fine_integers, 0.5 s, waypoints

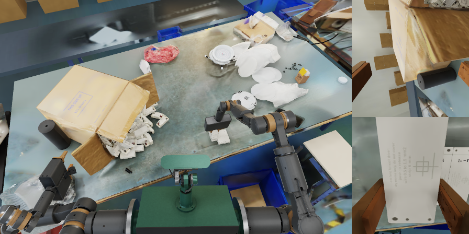R 544 -202 85, 8 1 -100, 18 -98 0, 36. L 250 497 368, 94 0 -35, -35 1 -94, 72. Camera -121 19 1216, 57 1 -82, -1 -100 -2
54438,-20240,8527,-31225,-2789,-1263,3646,25019,49707,36828,-14538,14768,-10156,7200

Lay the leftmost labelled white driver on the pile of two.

54438,-20240,7727,-31235,-2760,-1253,2681,24985,49683,36789,-14535,14787,-10155,7200
